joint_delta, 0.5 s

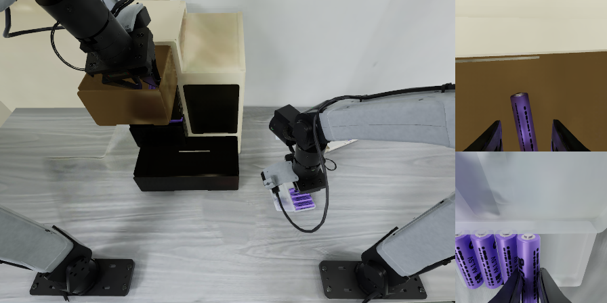R joints 32 92 50 -51 7 -70, 212 -193 29, 2 -14 -99, 98 20 -1, 14. L joints -29 88 106 -85 -1 -29, 280 148 303, 35 -18 -92, -3 -98 18, 37. Camera -85 -8 573, 60 1 -80, 1 -100 -1

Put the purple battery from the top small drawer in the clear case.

R500500500503501500515 L494475431544497494495
